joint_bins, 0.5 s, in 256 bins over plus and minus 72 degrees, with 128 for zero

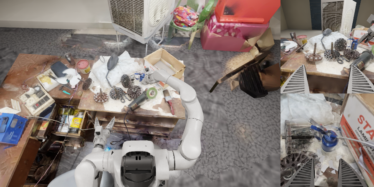R joints 42 -22 -109 -63 124 -41 -26, 719 -54 111, 46 16 -87, 33 -95 0, 68. L joints 128 -4 -7 -163 -5 18 -6, 336 255 192, 92 -1 -38, 0 -100 2, 119. Camera -94 -14 1311, 50 1 -87, -1 -100 -1

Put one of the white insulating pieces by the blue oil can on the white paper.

124 127 131 129 121 130 131 143 128 128 128 128 128 128 128 252
